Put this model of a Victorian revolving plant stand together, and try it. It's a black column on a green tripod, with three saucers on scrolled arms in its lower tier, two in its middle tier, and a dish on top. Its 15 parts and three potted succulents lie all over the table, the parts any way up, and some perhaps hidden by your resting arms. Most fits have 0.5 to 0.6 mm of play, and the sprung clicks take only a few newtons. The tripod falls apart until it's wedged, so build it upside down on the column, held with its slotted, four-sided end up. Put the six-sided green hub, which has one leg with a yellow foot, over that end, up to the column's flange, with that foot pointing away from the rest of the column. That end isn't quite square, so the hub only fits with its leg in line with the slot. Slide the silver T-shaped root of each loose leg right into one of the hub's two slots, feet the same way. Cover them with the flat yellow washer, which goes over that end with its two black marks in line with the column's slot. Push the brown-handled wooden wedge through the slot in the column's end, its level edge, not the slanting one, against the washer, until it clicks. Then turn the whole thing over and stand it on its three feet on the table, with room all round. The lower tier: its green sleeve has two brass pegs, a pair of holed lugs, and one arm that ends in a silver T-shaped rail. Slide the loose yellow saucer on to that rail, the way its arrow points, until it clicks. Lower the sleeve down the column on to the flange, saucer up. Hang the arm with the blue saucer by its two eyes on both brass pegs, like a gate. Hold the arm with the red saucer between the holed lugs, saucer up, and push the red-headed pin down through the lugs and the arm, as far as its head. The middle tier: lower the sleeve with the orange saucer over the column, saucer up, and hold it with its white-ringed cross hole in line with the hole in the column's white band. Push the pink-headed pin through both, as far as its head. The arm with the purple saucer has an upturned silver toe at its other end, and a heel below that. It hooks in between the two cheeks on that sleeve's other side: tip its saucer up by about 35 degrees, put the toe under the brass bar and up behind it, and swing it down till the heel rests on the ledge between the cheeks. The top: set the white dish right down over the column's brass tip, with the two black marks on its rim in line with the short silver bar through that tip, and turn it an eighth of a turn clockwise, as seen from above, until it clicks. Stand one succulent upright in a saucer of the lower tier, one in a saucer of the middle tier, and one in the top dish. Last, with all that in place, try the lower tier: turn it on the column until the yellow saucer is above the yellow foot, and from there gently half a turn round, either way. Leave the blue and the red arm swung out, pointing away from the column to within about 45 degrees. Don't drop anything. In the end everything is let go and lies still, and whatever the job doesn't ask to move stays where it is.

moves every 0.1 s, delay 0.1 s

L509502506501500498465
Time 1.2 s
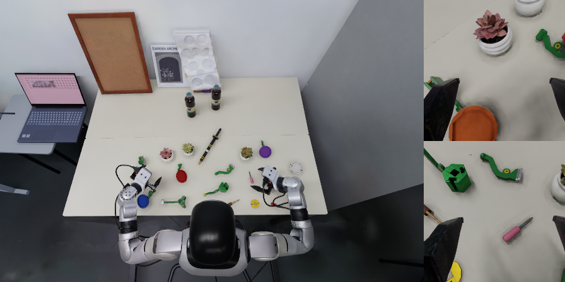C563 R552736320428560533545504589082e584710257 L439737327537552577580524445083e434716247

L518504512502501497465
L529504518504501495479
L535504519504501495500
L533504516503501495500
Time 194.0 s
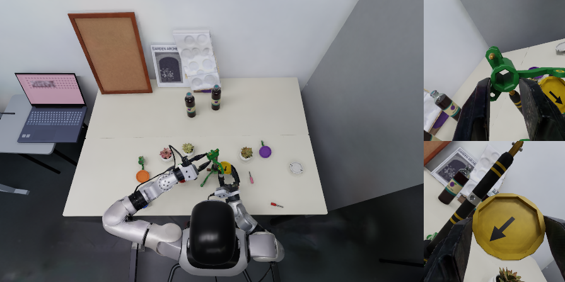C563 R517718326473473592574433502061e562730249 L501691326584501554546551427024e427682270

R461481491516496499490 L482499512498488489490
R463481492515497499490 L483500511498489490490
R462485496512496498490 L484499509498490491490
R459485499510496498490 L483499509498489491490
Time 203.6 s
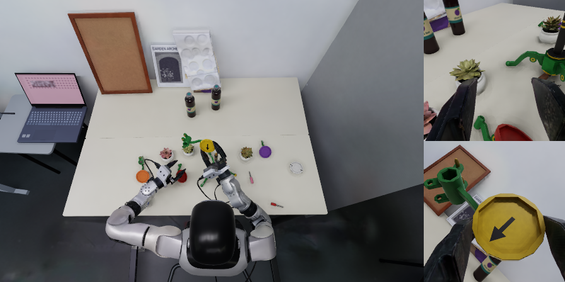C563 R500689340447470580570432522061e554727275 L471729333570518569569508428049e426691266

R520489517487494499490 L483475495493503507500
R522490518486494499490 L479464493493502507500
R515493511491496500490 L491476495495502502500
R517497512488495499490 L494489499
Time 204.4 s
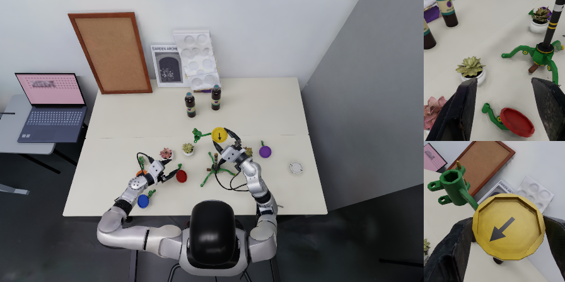C563 R512685348433502574561445557061e560715286 L465720330572531562563507423049e426680261

R522502508477494498490 L497498502
R522502505476494498490 L498498502
R521501502476494498490 L499499501
R521501498476495499490
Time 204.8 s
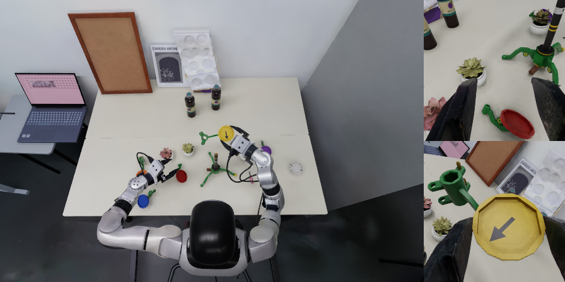C563 R518686349427524564553461575061e564705290 L465719330572531563564507423049e426680261

R519500495476496499490
R517500492477497499490
R516501492479497499490
R513502493483498500490
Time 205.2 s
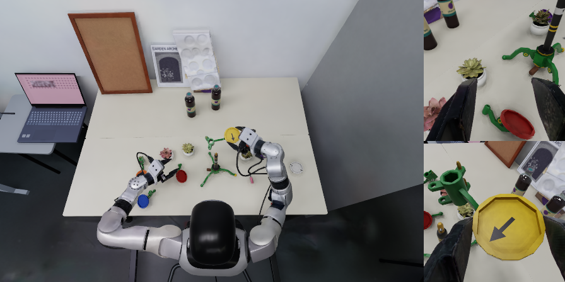C563 R523686346425541552548481585061e568696292 L465719330572531563564507423049e426680261

R510502494487499500490
R508502494490500500490
R508501495491500500490
R507500495491500500490
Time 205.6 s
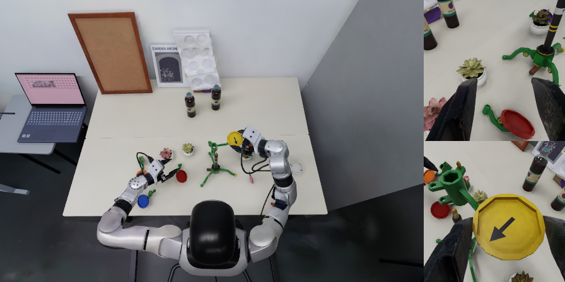C563 R525688344424548545547491588061e570692292 L465719330572531563564507423049e426680261

R507500496491500500490
R507499497493501500490
R505497499497501501490
R504495500
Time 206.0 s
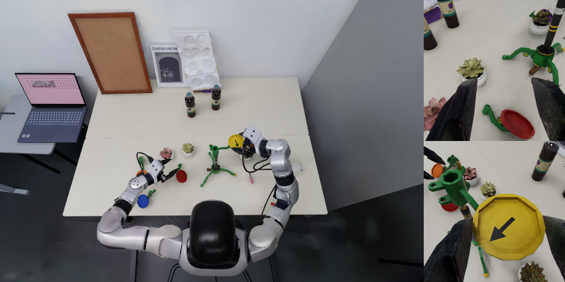C563 R526690342425553539546499589061e570690292 L465719330572531563564507423049e426680261

R504494501
R504494501
R504494501
R503494501
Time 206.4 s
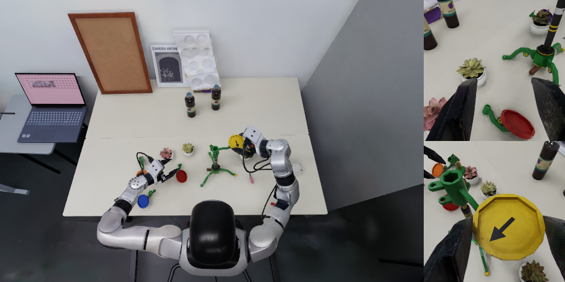C563 R527689342425553539546500589061e571690292 L465719330572531563564507423049e426680261

R502496501
R501497501
hold
hold
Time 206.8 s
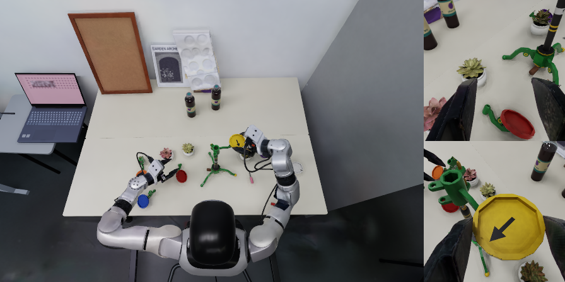C563 R527689342424552540547500588061e571690292 L465719330572531563564507423049e426680261

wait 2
R500502499
R501504498500500501490
R501505497
R501506497500500502490
R500506498
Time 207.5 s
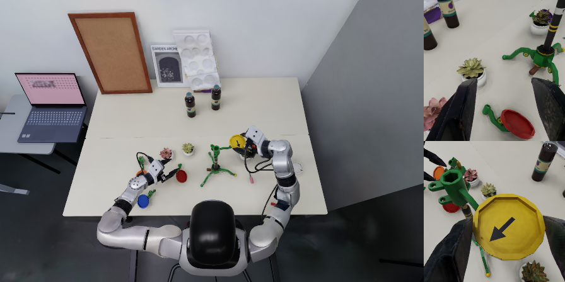C563 R528689341424551540546501589061e571691291 L465719330572531563564507423049e426680261

R500506499
R498505499
R499504500
R498504500
